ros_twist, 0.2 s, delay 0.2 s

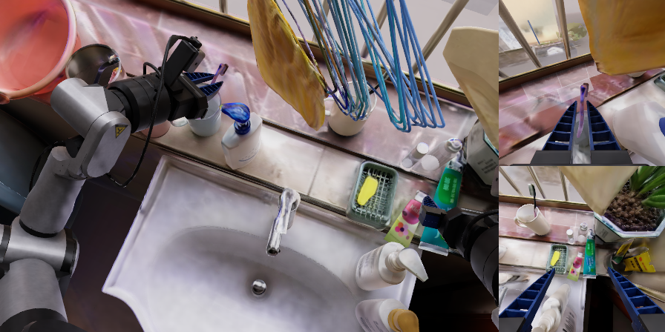R 443 -219 200, 59 8 -81, 16 -99 1, 102. L 540 272 122, 75 -35 -56, -40 -92 4, 19. Camera 165 34 859, 31 13 -94, 39 -92 0

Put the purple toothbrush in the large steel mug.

right_twist: {linear: {x: 0.000, y: 0.000, z: 0.000}, angular: {x: 0.00, y: 0.00, z: 0.00}}
right_gripper: {position: 0.102}
left_twist: {linear: {x: 0.003, y: 0.003, z: 0.044}, angular: {x: 0.01, y: -0.05, z: 0.01}}
left_gripper: {position: 0.000}
